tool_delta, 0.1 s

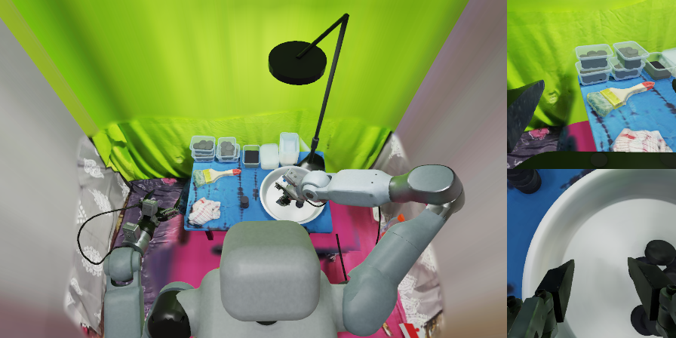R 100 1138 582, -32 90 30, 61 -5 79, 48. L -320 969 518, 24 26 94, 97 1 -25, 101. Camera 1216, -1 84 54, 100 1 0

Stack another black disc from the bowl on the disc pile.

R473517490494496509499
